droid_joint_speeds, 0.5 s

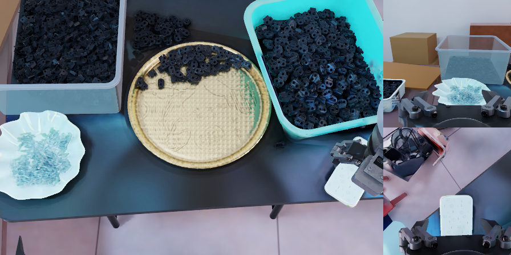R joints 70 10 -126 109 -12 7 -65, 346 -439 74, 5 -7 -100, 81 59 0, 88. L joints 100 -76 -32 -129 -11 14 2, 416 194 144, 95 -18 -25, -18 -98 2, 90. Camera 165 -58 915, 40 -13 -90, -31 -95 0

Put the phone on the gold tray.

[-0.25, 0.19, -0.01, -0.12, 0.04, -0.06, 0.28, 0.02, 0.00, 0.00, 0.00, 0.00, 0.00, 0.00, 0.00, 0.00]
